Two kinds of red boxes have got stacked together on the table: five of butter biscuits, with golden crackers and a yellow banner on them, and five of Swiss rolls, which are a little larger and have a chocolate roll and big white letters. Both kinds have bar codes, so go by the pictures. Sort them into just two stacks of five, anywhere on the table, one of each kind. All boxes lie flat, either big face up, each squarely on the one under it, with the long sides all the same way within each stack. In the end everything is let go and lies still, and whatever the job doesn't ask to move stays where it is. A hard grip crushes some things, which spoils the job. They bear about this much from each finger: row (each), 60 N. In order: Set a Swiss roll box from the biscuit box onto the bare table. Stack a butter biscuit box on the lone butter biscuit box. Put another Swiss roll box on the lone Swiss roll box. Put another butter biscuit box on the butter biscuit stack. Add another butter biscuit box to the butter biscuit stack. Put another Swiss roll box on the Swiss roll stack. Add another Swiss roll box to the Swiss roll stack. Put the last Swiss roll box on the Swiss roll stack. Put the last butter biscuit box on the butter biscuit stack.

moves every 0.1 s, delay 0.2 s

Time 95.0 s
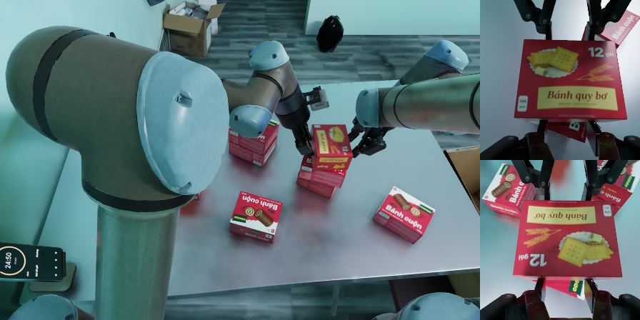C553 R573681398458591499500501600048 L547681398542591499500499400048

R500495502 L501492500
L501497500
L501497500
L501498500
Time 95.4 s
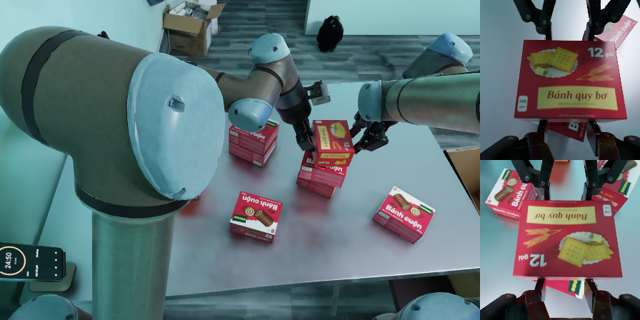C553 R573678398458591499500501600048 L547678399542591499500499400048

L501498500
L501498500
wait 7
R493498501501498501500 L495498499500498500500
R488497502501495501500 L489497497500496500500
R482497502500493500500 L484496496500494500500
R482497503500493500500 L484496496501493499500
R482498502500493500500 L484496496501493499500
R483498502500493500500 L484496496500493500500
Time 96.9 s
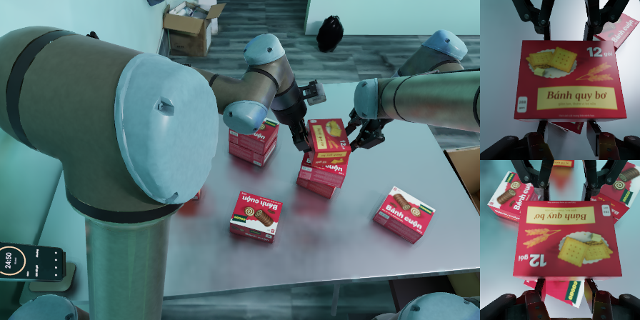C553 R570677399458591498495500600048 L544677398542591502505500400048

R485498502499494500500 L486497497500494500500
R485499502499494500500 L486498497500494500500
R484499502500494500500 L486498496500494500500
R482498502500493500500 L485497496500493500500
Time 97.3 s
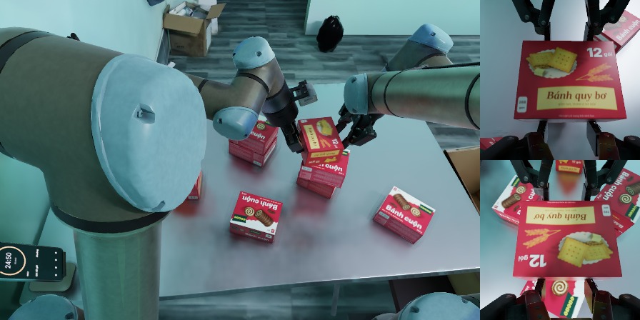C553 R564676400458591494487500599048 L538676396542591506513500401048

R483498502500493500500 L485496496500493500500
R483498502499493500500 L485496497500493500500
R482499501500493500500 L484496497500493500500
R483499501500494500500 L485497497500494500500
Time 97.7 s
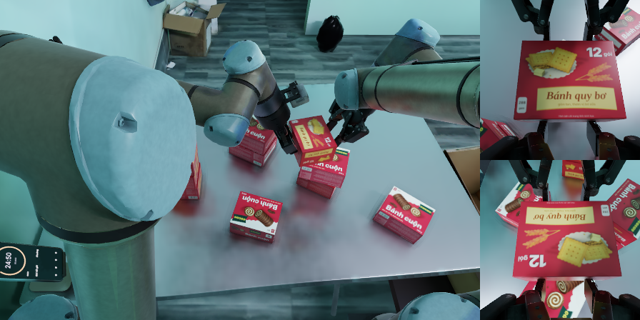C553 R559675401459591491479500598048 L533675395541591509521500402048

R484499501500493500500 L486497497501494499500
R484499502499493500500 L487497497500494500500
R483499502499493500500 L486497497500493500500
R482499501500494500500 L485497497500493500500
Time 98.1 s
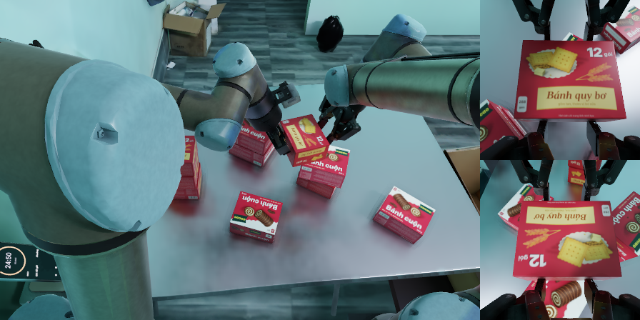C553 R553674401460591488471500596048 L528674394540591512529500404048

R482498501500493500500 L485497496501493499500
R482498501500493500500 L485497496501493500500
R483499502499493500500 L486496497500494500500
R483499501499494500500 L486497497500494500500
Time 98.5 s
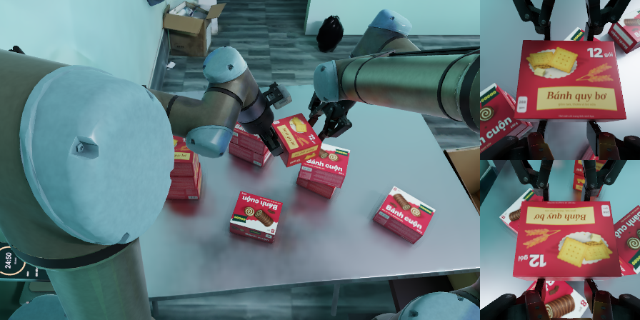C553 R547673402461591485463500593048 L523673392539591516537500407048

R483499501500494500500 L486497497500494500500
R483499501500493500500 L486497497500493500500
R483499501500493500500 L486496497500493500500
R483499501499493500500 L487496497500493499500
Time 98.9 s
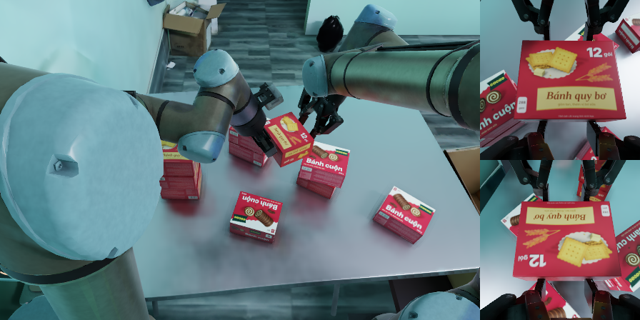C553 R541672403462591482456500590048 L518672391538591519544500410048

R483499501499494500500 L486497497500494500500
R483499501500494500500 L486497498500494500500
R483499501500494500500 L486497498501494500500
R483499500500493500500 L487497497501493500500
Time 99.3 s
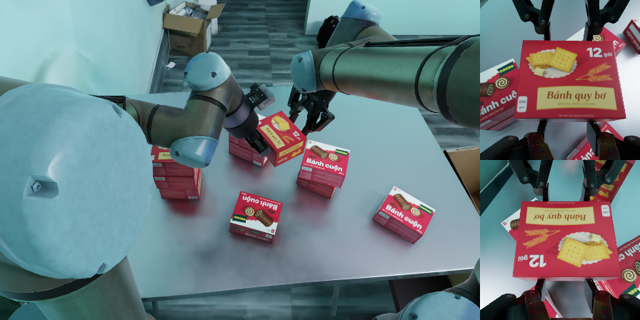C553 R536671403463591478449500586048 L513671390536591521551500414048

R482499501499493500500 L487497497501494500500
R482499501499493499500 L487497497500494500500
R482499501500494499500 L486497498500494499500
R483499501500494500500 L487497498500493500500
